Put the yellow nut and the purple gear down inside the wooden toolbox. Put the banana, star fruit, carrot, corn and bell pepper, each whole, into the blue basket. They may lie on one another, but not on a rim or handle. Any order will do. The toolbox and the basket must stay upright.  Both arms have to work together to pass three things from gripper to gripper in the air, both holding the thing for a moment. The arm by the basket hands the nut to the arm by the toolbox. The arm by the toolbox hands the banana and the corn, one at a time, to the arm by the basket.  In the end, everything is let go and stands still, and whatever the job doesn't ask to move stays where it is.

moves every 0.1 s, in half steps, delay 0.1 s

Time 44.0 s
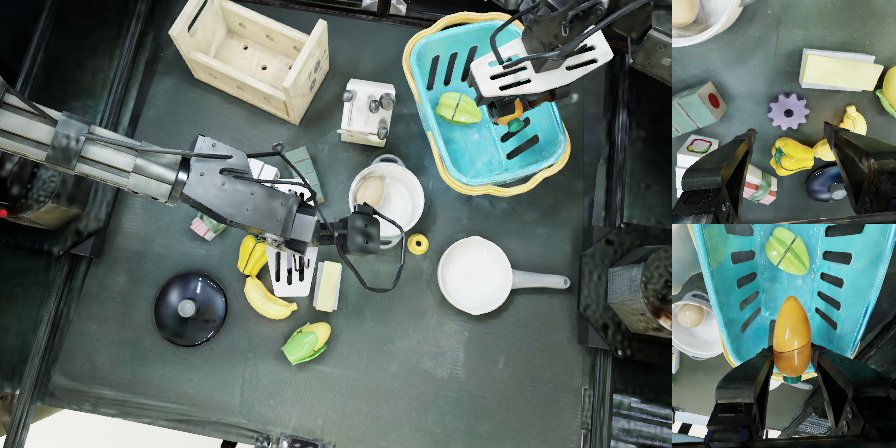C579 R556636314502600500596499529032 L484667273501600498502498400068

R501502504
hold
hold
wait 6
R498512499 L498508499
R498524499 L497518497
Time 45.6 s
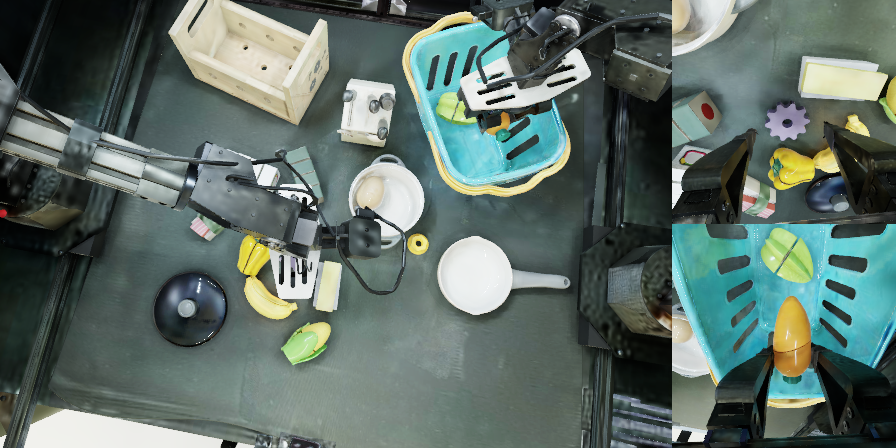C579 R556649315501600500596499528032 L485671272503600498502498400068

R502578494 L487550502
R500566494 L485546501503500505500
R501558492 L487542502502500507500
R500540494 L484536503502500507500
R500528494 L484530503502500507500
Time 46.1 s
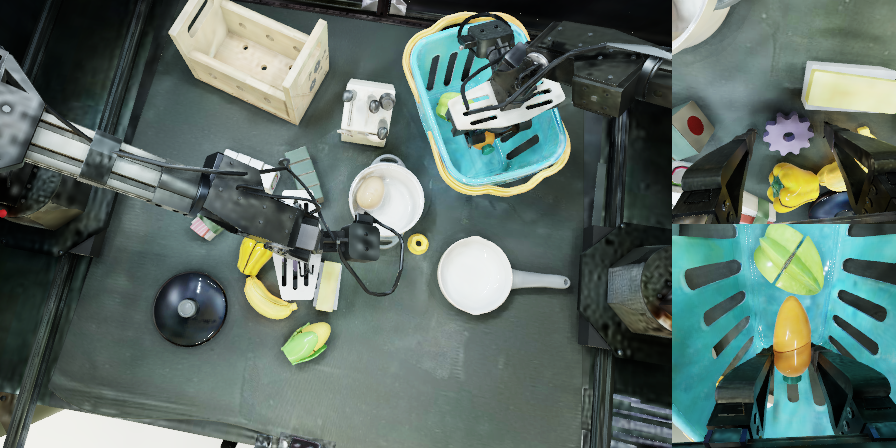C579 R556662316501600500596499528032 L485677272503600498502498400068

R501516492500496500518 L484524503503500505460
R503508492498496499518 L484520503503500505460
R501504492498496499511 L482520503500500506460
R503502492 L483520501500500506460
R502502494 L484520503500500506460
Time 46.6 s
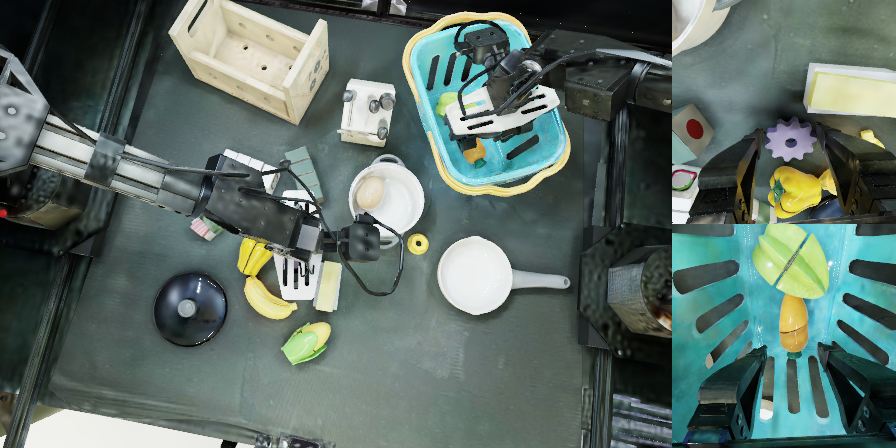C579 R556664315500600500596500529049 L485678272503600499502499400051

R502502494 L483520501500500506460
R502502494 L482520503500500506490
R502488494 L483506501500500506490
R500474494 L482492503502500507490
R500442494 L482460503502500507490
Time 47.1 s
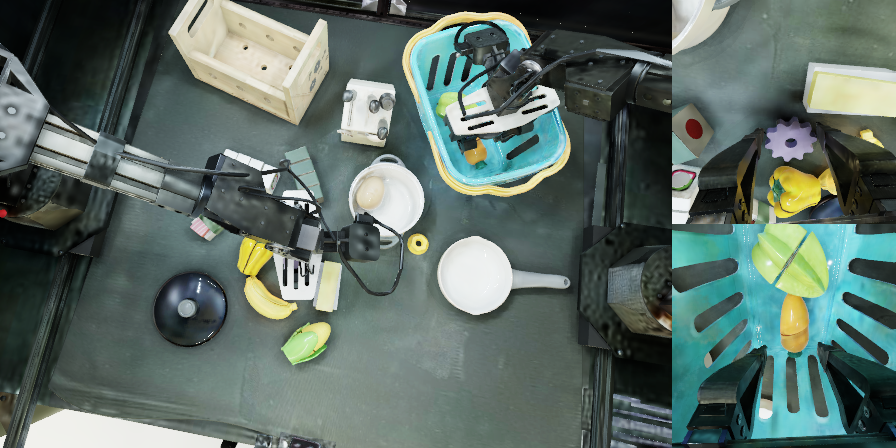C579 R557664314502600498596499529049 L484677272501600499503499400051

R495408503505498504500 L489428501
R488378498513494506500 L496398499
R484366491516490508500 L498382499
R470376458518488510500 L497376503498490499490
R458396429516486509500 L496376507496478499490
